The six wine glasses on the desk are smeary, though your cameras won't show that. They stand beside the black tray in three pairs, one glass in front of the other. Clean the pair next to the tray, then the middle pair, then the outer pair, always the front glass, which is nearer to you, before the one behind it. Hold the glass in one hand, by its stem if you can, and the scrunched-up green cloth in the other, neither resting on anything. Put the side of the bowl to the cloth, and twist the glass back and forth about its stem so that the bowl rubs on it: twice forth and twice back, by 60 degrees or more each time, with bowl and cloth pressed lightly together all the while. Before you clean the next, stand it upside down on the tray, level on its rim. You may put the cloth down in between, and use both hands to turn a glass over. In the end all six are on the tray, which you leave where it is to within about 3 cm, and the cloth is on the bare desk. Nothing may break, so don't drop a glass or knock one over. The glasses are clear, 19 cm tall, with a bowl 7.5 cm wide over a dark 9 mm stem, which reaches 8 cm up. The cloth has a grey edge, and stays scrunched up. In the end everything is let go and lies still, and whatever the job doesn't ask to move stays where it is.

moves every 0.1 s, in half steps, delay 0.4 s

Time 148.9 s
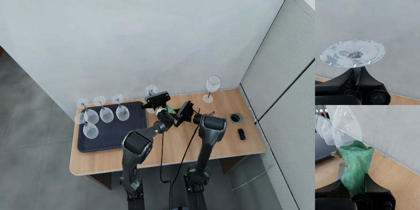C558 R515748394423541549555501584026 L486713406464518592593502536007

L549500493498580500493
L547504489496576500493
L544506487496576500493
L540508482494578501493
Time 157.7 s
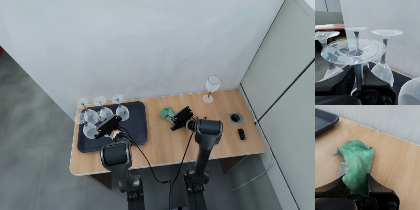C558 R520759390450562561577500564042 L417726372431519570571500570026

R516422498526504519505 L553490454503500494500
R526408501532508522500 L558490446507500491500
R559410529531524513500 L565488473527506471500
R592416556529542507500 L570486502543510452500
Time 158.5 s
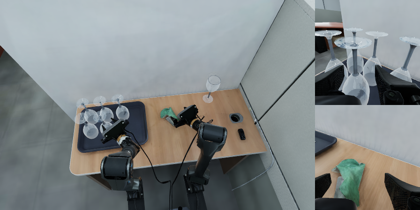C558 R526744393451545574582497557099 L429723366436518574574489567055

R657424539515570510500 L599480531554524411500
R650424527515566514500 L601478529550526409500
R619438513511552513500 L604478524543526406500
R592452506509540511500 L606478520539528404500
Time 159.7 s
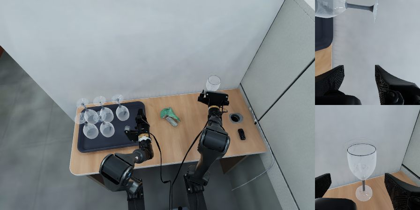C558 R574721411517529594598502482099 L476716376489509599477403506055

R504496500 L510494503503502494500
L508496503
L506496503
L506498503
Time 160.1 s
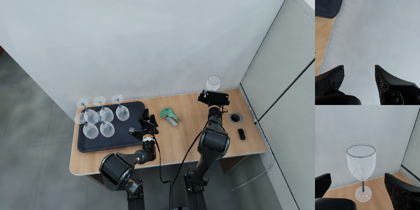C558 R574720411517529594598501482099 L485714375499507600451413505055

L506500503
L504500502
hold
hold
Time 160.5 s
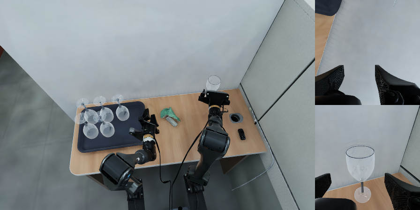C558 R574719411518528594598501481099 L485713375499506600450414505055

hold
R505504525
R511506549
R516518578
R518530593
R509534581
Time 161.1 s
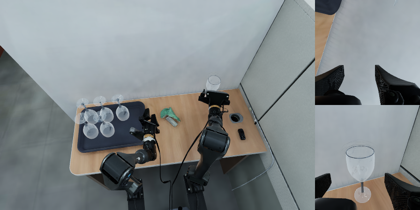C558 R575719411518528594598501481099 L486713375500506600450414505055

R503532563
R498526536
R494518517
R493514507
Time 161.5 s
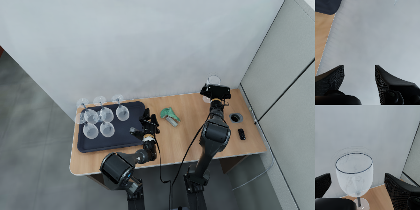C558 R579720423519527595598501480099 L486713375500506600450414505055

R492512503
R492512503
R492514503
R492512503
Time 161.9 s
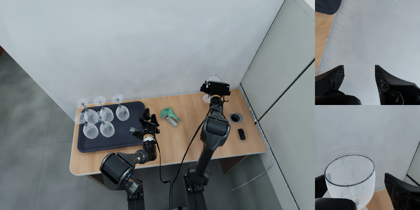C558 R580722429519527594598501480099 L486713375500506600450414505055

R496508502
R498504500
hold
hold
R500500500502500498492
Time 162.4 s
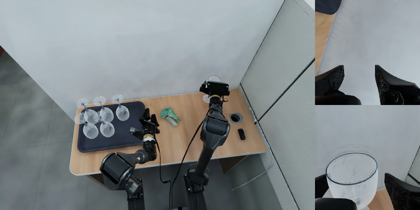C558 R579723430518528594598501481099 L486713375500506600450414505055

R500500500502500498492
R500500500502500498485
R498498500502498500485
R498498500502498500485
R498500498500500500485
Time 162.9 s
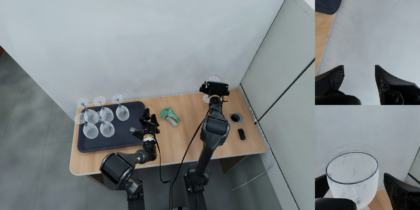C558 R579724430518528594598501481094 L486713375500506600450414505055

R500500498500500500485
R500502498500500500485
R495482493500500502492
R491464489500500504492
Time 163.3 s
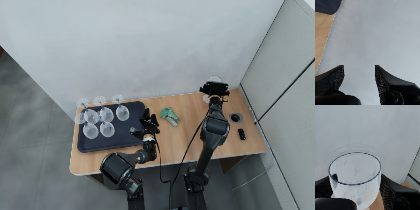C558 R579723430518528594598500481074 L486713375500506600450414505055

R458456475502496520492
R425446466506494535490
R386448453510490551490
R363454445511488562490
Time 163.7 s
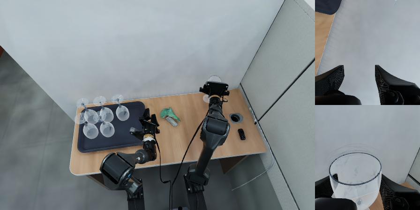C558 R579723429518528594598501481074 L486713375500506600450414505055

R353454442513482564490
R352450441515478564490
R352440441519474564490
R352434439521470565490
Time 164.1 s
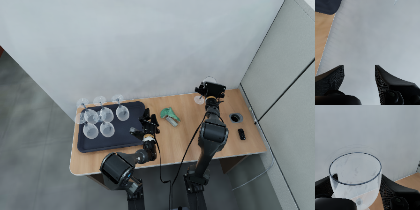C558 R566719423510531595596521483074 L486713375500506600450414505055

R355432432519466562490
R357432426515462562490
R370436423512462558490
R382440423508462555490
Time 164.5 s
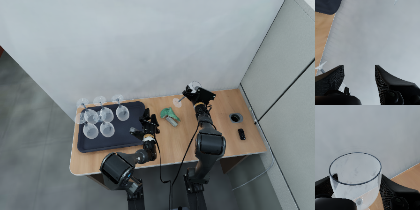C558 R542715413489527596584554494074 L486713375500506600450414505055

R410450436507468543490
R435458449506476533490
R463466470506486519490
R481472486505494511490
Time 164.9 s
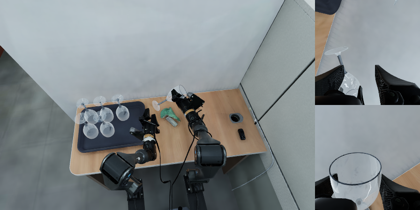C558 R522709403468516593564576509074 L486713375500506600450414505055

R492474495505498507490
R496476498506498505490
R498478498506498503490
R498478498508498503490
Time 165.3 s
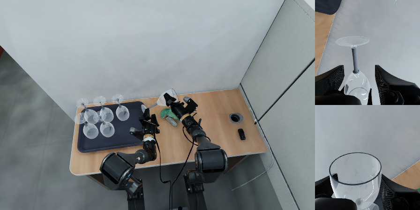C558 R510705394453508588546587517074 L486713375500506600450414505055

R500480500506500503490
R500484500
R502488502
R502492502
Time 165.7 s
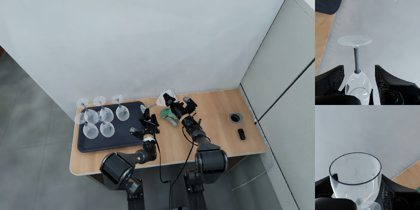C558 R509705393452508587545588517074 L486713375500506600450414505055

R502496504
R502496504
R502498502
hold
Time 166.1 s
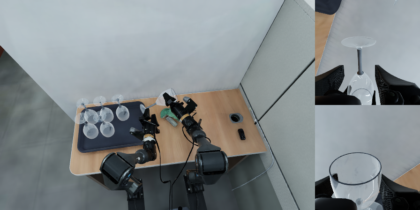C558 R509703393451505587544588519074 L486713375500506600450414505055

hold
hold
L500500518500502504484
L498500538499504506484
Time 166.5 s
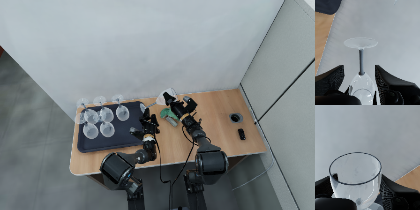C558 R509702393451505587544588520074 L486713375500506600450414505055

L499504564499504506491
L501508579497504506500
L504510569
L502510555
L501508530
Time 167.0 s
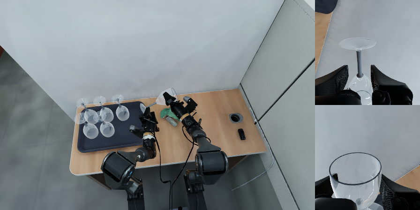C558 R509702393452505587544588519074 L485713379500505600452413504041

L500508514
L500506504
L500506502
L498506500
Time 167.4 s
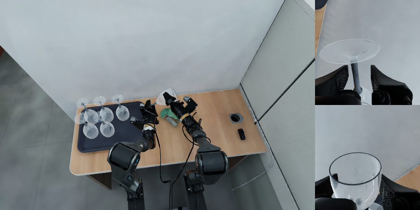C558 R509702393452505587544588519074 L486713390501505600453412505041

L498506500
L498506500
L500504500
hold
